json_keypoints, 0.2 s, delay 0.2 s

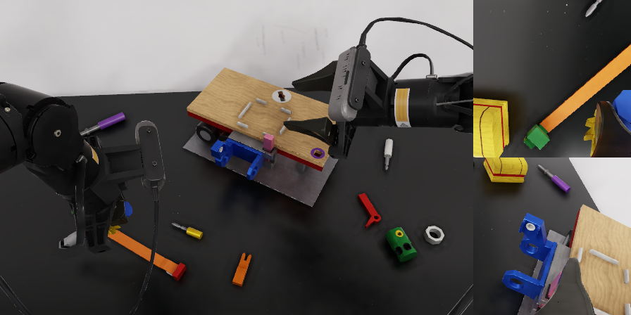R 414 -58 181, 41 82 -39, 88 -26 39, 55. L 287 191 116, 19 -5 -98, -96 -22 -17, 21. Camera 14 19 567, 62 2 -78, -1 -100 -3
{"right": {"points": [364.3, -156.9, 227.3, 380.7, -48.3, 166.0, 447.1, -67.8, 195.4]}, "left": {"points": [264.7, 197.6, 233.5, 267.6, 186.8, 112.3, 306.7, 195.9, 119.3]}}

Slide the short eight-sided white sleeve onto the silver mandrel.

{"right": {"points": [370.5, -158.3, 219.3, 384.7, -50.1, 156.6, 452.6, -68.8, 186.2]}, "left": {"points": [269.3, 196.9, 235.7, 283.6, 185.9, 116.6, 302.5, 191.3, 120.1]}}
